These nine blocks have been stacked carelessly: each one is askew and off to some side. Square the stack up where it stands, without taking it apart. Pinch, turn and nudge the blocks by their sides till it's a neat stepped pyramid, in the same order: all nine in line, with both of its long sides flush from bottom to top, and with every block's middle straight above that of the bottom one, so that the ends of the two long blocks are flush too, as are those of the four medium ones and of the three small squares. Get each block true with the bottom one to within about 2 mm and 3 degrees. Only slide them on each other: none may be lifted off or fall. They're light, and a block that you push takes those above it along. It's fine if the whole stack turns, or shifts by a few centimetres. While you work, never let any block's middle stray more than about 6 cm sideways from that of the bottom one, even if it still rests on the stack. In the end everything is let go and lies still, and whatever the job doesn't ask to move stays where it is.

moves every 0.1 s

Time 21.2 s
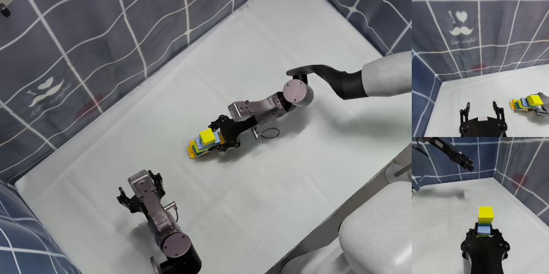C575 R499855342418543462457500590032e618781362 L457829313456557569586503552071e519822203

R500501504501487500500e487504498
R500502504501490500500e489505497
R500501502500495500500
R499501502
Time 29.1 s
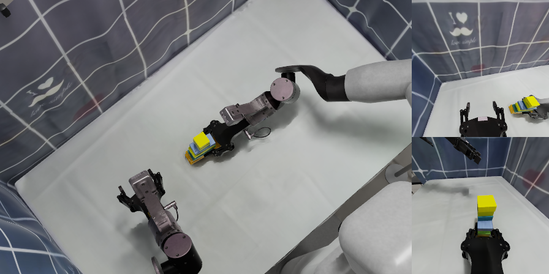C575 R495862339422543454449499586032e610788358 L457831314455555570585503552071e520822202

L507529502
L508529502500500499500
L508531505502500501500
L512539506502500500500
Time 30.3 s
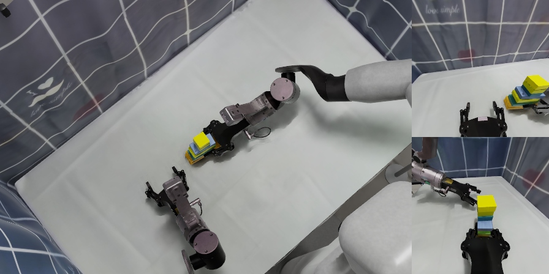C575 R495862339422543454449499586032e610788358 L470862323453547575585501552071e530823199

L512510508502500500500
L512509508
L509507506501500501500
L507505505
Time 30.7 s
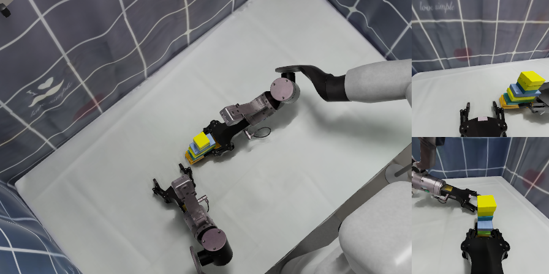C575 R495862339422543454449499586032e610788358 L474865325453545576585501552071e532823201

L506504504
L505503504501500500500
L505501505
L506502504501500500500
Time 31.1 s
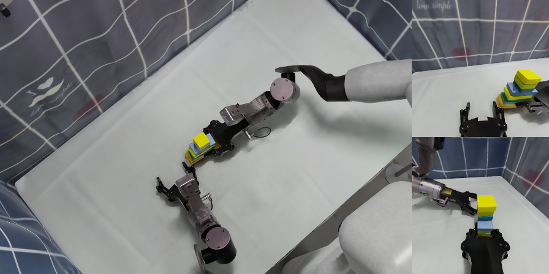C575 R495862339422543454449499586032e610788358 L476866327453544577585500552071e533824202

L506501505
L504502503
hold
hold
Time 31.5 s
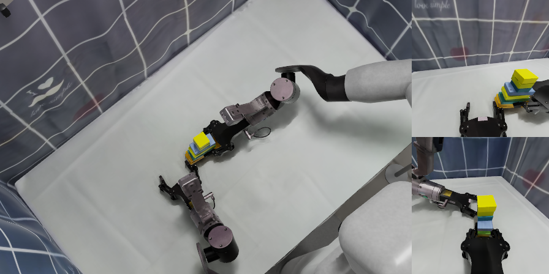C575 R495862339422543454449499586032e610788358 L477866328453544577585500552071e534824202

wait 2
R500500500500500500494 L500500502
R500500500500500500494 L500500504
R499500499500499500500 L500500504
R498500499500497500500
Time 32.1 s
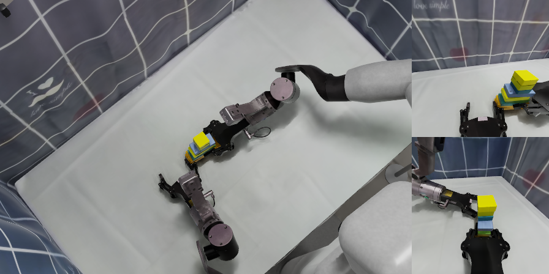C575 R495862339422543454448499586031e610788358 L477866329453544577585500552071e533824203

R497500498500497500500
R497500498500498500506
R498500498
hold
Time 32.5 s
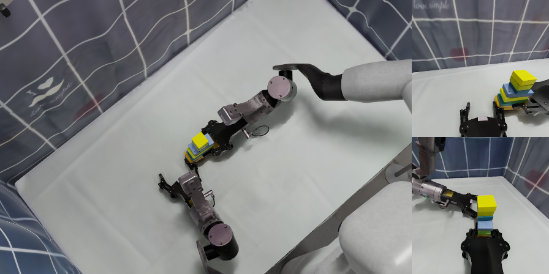C575 R494862339423543452447499585031e608788358 L477866329453544577585500552071e533824204

R500500499500499500514
hold
R499500499500499500496
R499500499500500500490
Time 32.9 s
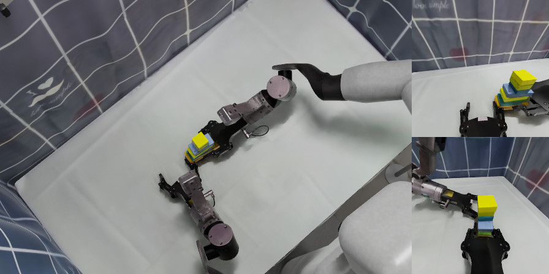C575 R494862339424543452446499584036e608788358 L477866329453544577585500552071e533824204

R500500500500500500493
hold
hold
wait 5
R501491500500498500514
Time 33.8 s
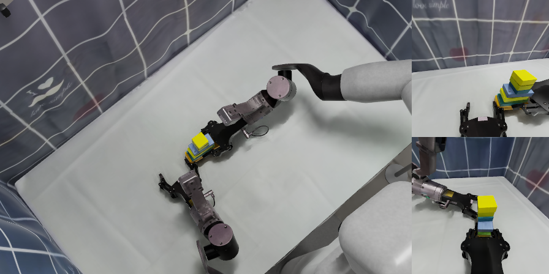C575 R494862339424543451445499584034e608787358 L477866329453544577585500552071e533824204

R501482500500496500514
R500482501500496501509
R499486501
R500493500
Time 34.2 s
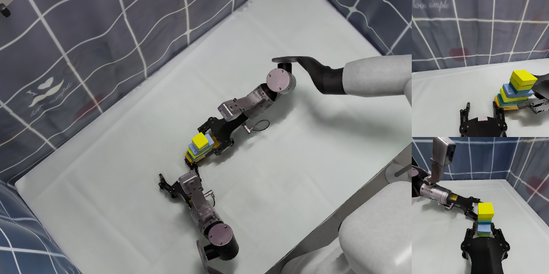C575 R495857339426543448442499582045e608785360 L477866329453544577585500552071e533824204

R500496499
R499499499500499500480
R499499499500500500480
R498499499500500500487
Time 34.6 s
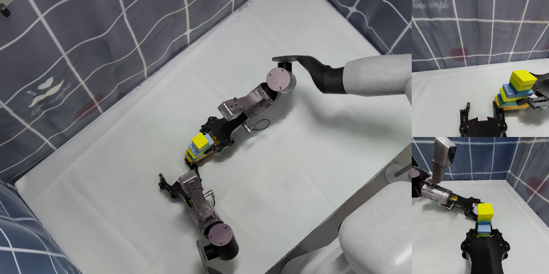C575 R495856339426543448442499581030e609784360 L477866329453544577585500552071e533824204

hold
hold
hold
R500499499500501500506
R500499499500502500500
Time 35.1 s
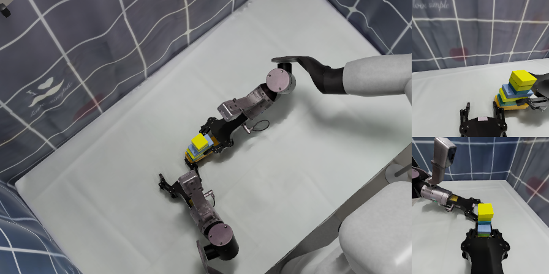C575 R494856339426543448442499582030e609784360 L477866329453544577585500552071e533824204

hold
hold
hold
hold
R500500500500501500514
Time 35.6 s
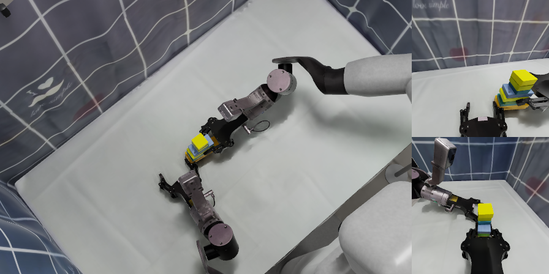C575 R494856339425543449443499582032e609784360 L477866329453544577585500552071e533824204

R500501500500501500514
R501501500500500500510
hold
hold
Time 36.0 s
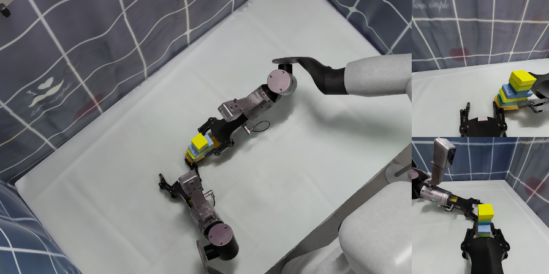C575 R495856339425543449443499582043e610784360 L477866329453544577585500552071e533824204

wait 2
R500500500500503500500
R500500500500506500500
R498493497500504500500
R496486495
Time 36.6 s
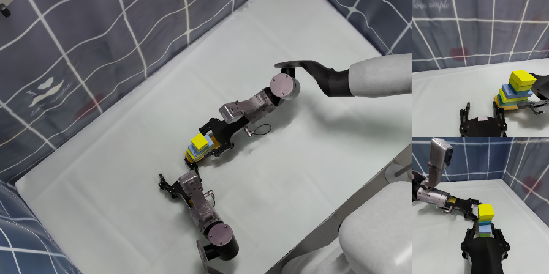C575 R494855338423543453448499585043e612784361 L477866329453544577585500552071e533824204

R495488498
R497494500
R499499501500500500482
R499499501500500500482
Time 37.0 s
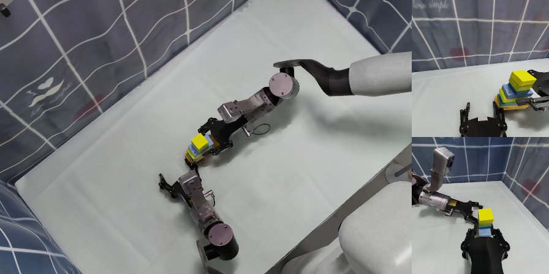C575 R494853338423543453448499585034e612783361 L477866329453544577585500552071e533824204

R499499500500500500489
hold
hold
hold
R499499500500503500506
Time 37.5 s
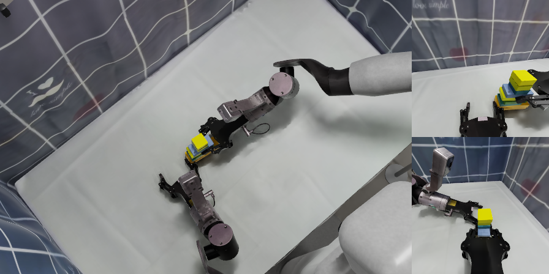C575 R493852338422543454448499586030e612783361 L477866329453544577585500552071e533824204

R499499500500506500500
R501499499499503500500
R502501499
hold
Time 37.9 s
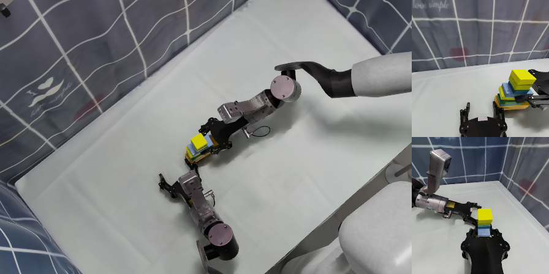C575 R493852338421543457452499588030e613783361 L477866329453544577585500552071e533824204

hold
R501500500500500500514
R501500500500500500513
R500500500500500500509
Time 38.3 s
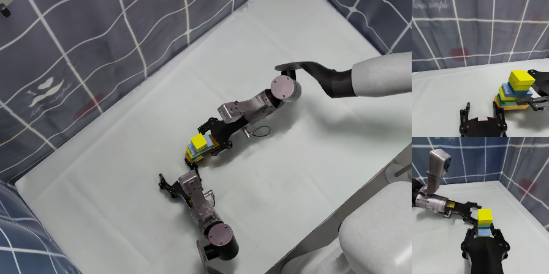C575 R493852338421543457452499588042e614783361 L477866329453544577585500552071e533824204

hold
hold
hold
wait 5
R500500500500500500483
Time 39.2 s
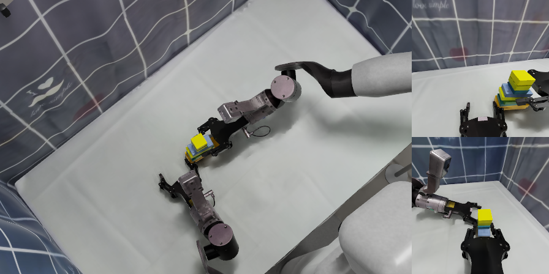C575 R493852338421543457452499588040e614783361 L477866329453544577585500552071e533824204

R500500500500500500483
R500500500500500500489
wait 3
R500500500500500500506
hold
R501500500500497500500
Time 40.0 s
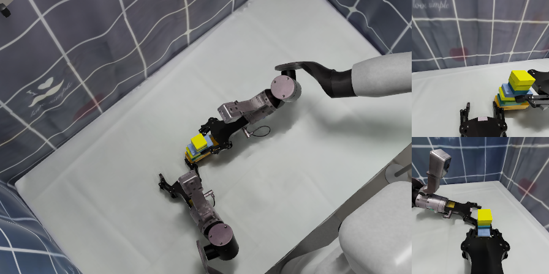C575 R493852338421542456451499587030e613783361 L477866329453544577585500552071e533824204

R501500499500495500500
R499500501501497500500
hold
hold
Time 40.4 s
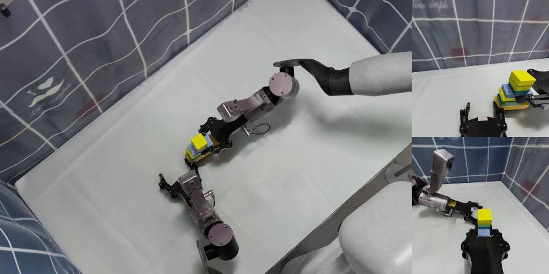C575 R493852338422543453448499585030e612783361 L477866329453544577585500552071e533824204

hold
R500500500500500500514
R500500500500500500513
R500500500500500500509
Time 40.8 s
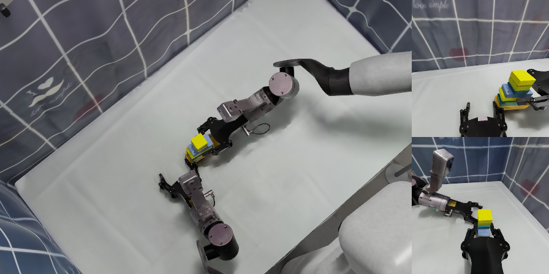C575 R493852338422543453448499585041e612783361 L477866329453544577585500552071e533824204

hold
hold
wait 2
R499488498500498500500
R497476497500496500500
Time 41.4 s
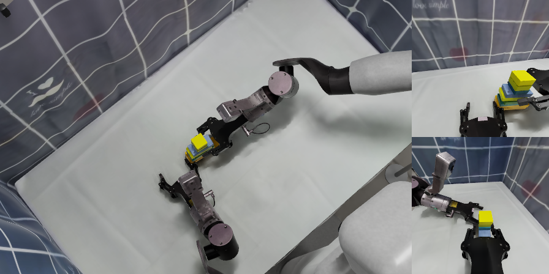C575 R493850337424543452446499584042e612782362 L477866329453544577585500552071e533824204

R496475498500496500500
R496480500500497501500
R498490500
R499496501
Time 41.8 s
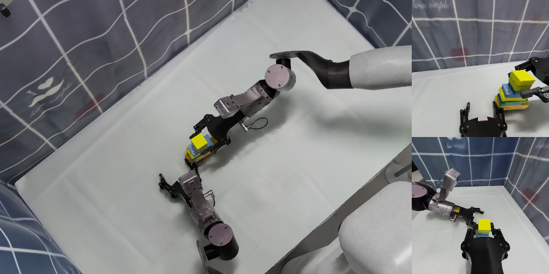C575 R492844337425542449443499582042e612779363 L477866329453544577585500552071e533824204

R500499500500500500483
R500499500500500500483
R500499500500500500489
hold
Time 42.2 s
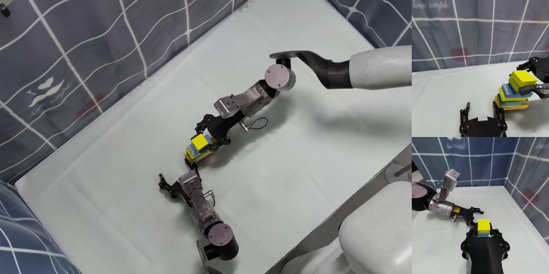C575 R492843337425542449443499582030e612779363 L477866329453544577585500552071e533824204

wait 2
R500500500500500500506
hold
R500500501500503500500
R500500501500507500500
R501500499499505500500
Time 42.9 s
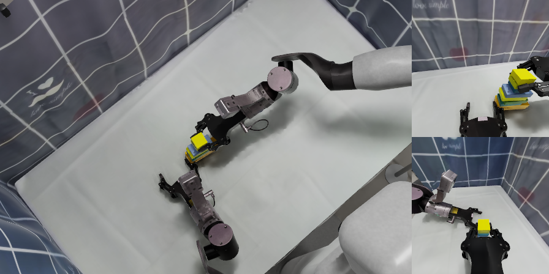C575 R492843338423542453448499585030e613778363 L477866329453544577585500552071e533824204

R502501497
hold
hold
R500501500500500500514
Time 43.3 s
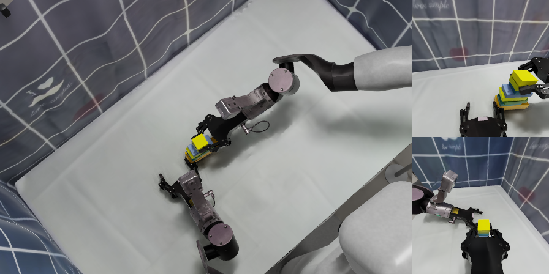C575 R492843337422542453448499585032e614779363 L477866329453544577585500552071e533824204

R500500500500500500513
R500500500500500500509
hold
hold
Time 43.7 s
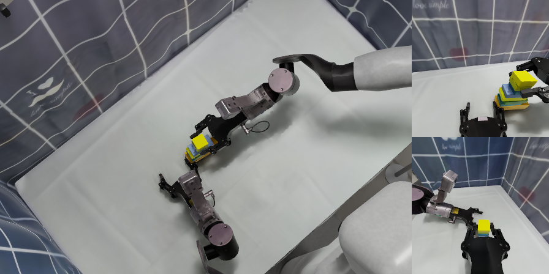C575 R492843337422542453448499585042e615779363 L477866329453544577585500552071e534824203

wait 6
R507500505 L502499493
R515500510 L504498487
R524500515 L513492480
R529499516 L520485478
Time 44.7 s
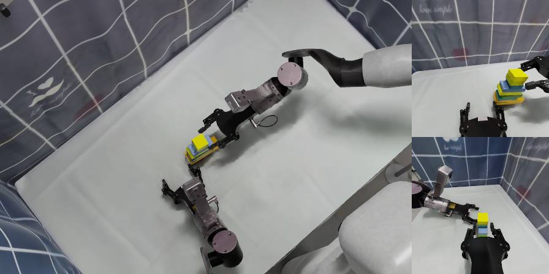C575 R499843342422542453448499585042e619777364 L480864324453543577585500552071e536823198

R520500511 L516489485
R518499510 L519488491
R522497511 L525482493
R521499513 L525483495
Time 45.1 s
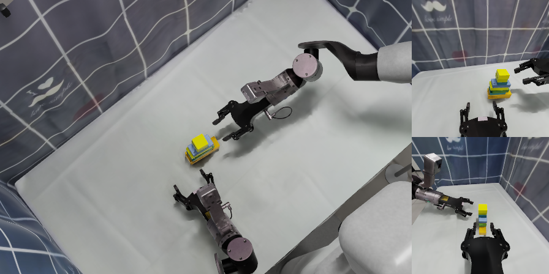C575 R507842347422542453448499586042e626775364 L488858320453544577585501552071e540820193

R517499510 L525483501
R515498508 L526482505
R514498508 L526482507
R511498506e511501498 L520486506
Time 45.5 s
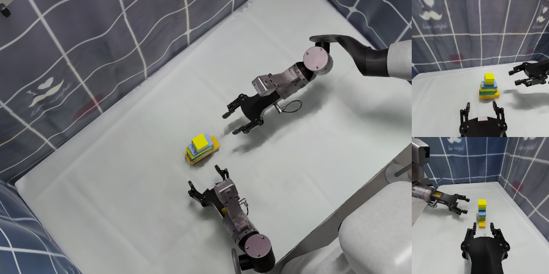C575 R513841350422542453448499585042e631774364 L498851321453544577585501552071e544820193

R506499502e507503498 L516489506
L513491506
L510492506501500500500
L508493505
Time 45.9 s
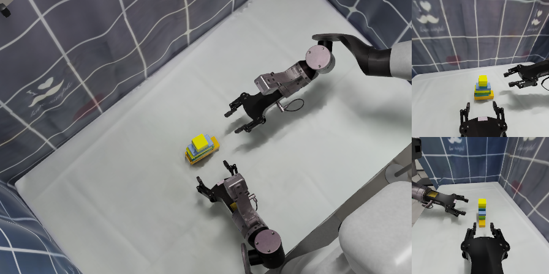C575 R514841351422542453448499586042e632775364 L502848323453544577585500552071e546820194

L506494504e494502502
L506495504e492502502
L506495504
L506495504
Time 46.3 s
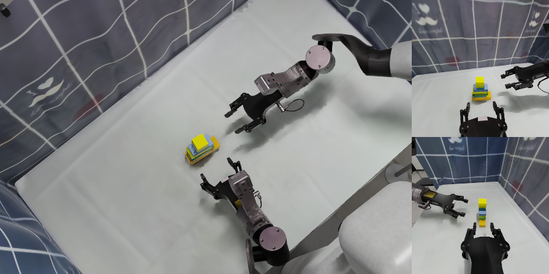C575 R514841350422542453448499585042e632775364 L505847325453543577585500552071e545821195

L504495503
L502496502
L501498501
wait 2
L491502511
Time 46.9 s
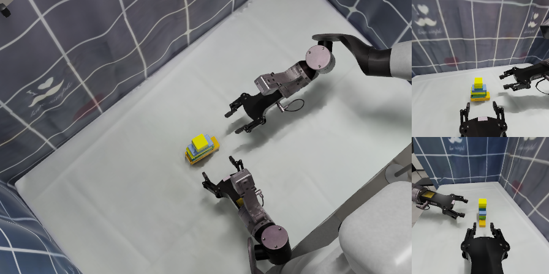C575 R514841350422542453448499585042e632775364 L505846326453543577585500552071e545821197

L483506522
L484505519
L487504517
L488504517e483506517
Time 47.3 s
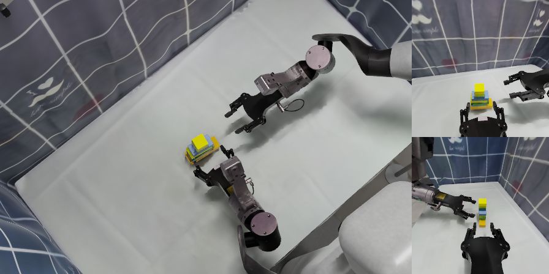C575 R514841350422542453448499585042e632775364 L499848334453543577585500552071e542824204

L488503516e481505516
L489501514
L492502511
L494501509
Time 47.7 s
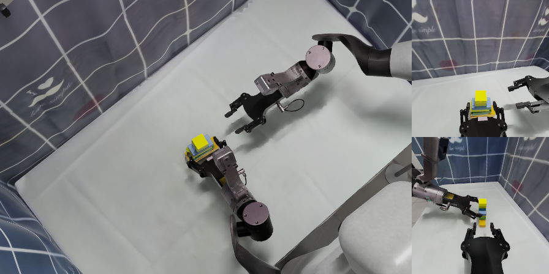C575 R514841350422542453448499585042e632775364 L496848339453543577585500552071e537826209

L496501507
L496501506e487501505
L496501505e486501504
L497500503500500501490
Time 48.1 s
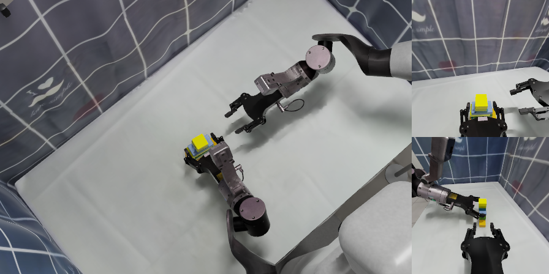C575 R514841350422542453448499585042e632775364 L494848341453543577585500552069e534826212

L500500501500500500490
L501501500500500500493
hold
hold
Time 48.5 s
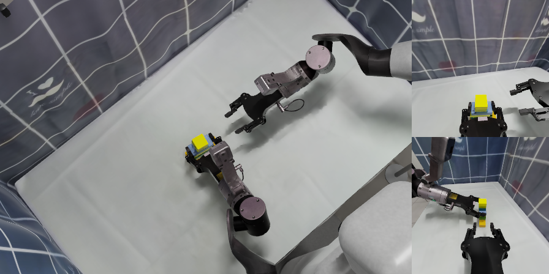C575 R514841350422542453448499585042e632775364 L494848342453543577585500552061e534826212

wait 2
L498501499
L497501497
L496500497
L497500497
L498500498e493499497
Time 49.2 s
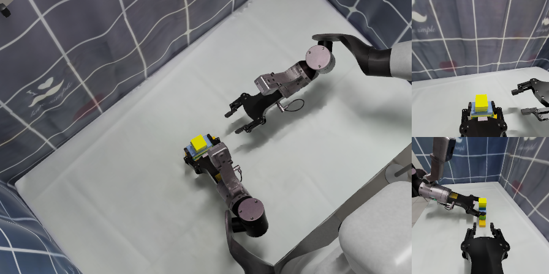C575 R514841350422542453448499585042e632775364 L493849341453543577585500553061e533826211

Le493499498
L499498500
hold
hold
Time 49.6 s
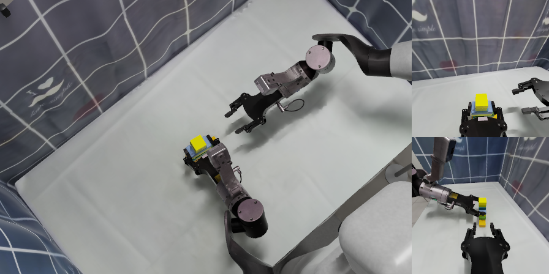C575 R514841350422542453448499585042e632775364 L493849340453543577585500553061e532826211

hold
hold
hold
L500504501500500500510
L500508501500500500510
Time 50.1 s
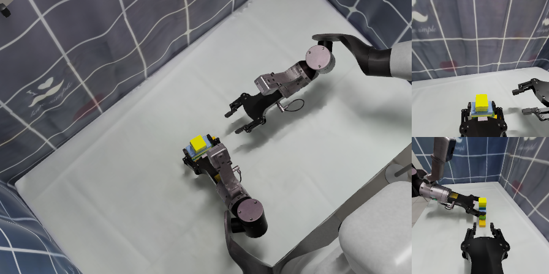C575 R514841350422542453448499585042e632775364 L493849341452543577585500553066e531826211

L501511500500500500507
L501509500
L500506500499500500490
L500504499499500500490
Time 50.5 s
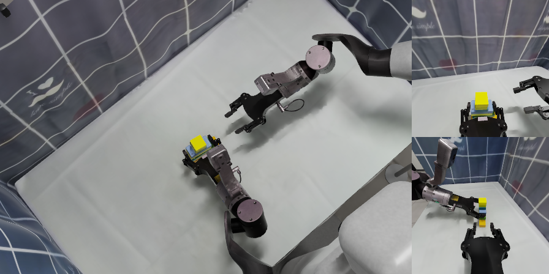C575 R514841350422542453448499585042e632775364 L493851341452543577585500553065e531826211

L500502500499500500493
hold
hold
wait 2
L503501501
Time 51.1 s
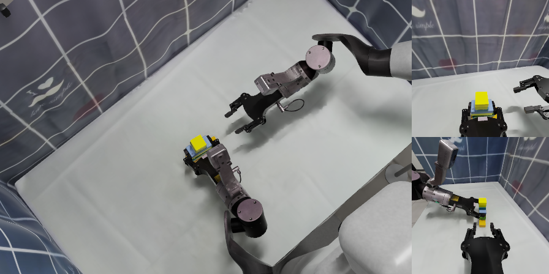C575 R514841350422542453448499585042e632775364 L493852341452543577585500553061e531826211

L505500502
L506500503e496500501
L505500503e494500501
L503500502
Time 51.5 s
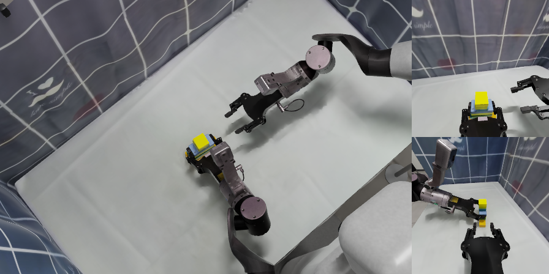C575 R514841350422542453448499585042e632775364 L495852342452543576585500553061e531826212

hold
hold
hold
L500500500500500500494
L500500500500500500494
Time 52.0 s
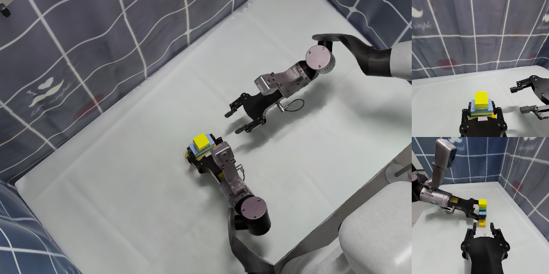C575 R514841350422542453448499585042e632775364 L495852342452543577585500553060e531826212

L500500500500500500495
hold
hold
L500500500500500500506
hold
L501500499
L501500498
L501500498
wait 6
L500500500500500500514
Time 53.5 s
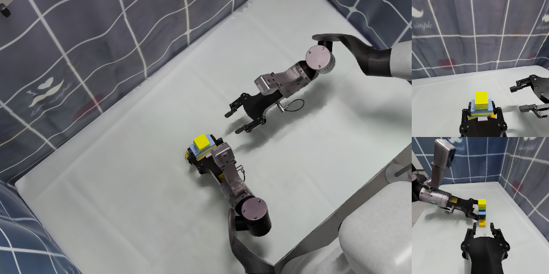C575 R514841350422542453448499585042e632775364 L495852341452543577585500553061e531826211

L500500500500500500511
L500500500500500500508
hold
hold
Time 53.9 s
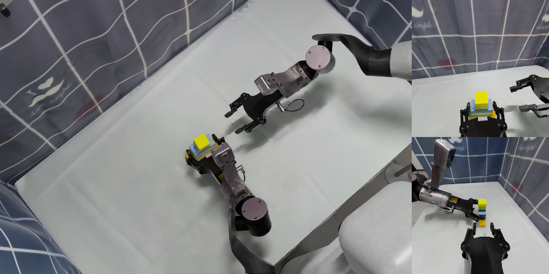C575 R514841350422542453448499585042e632775364 L495852341452543577585500553070e531826211

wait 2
L499505501
L499508501
L499510501
L499508501
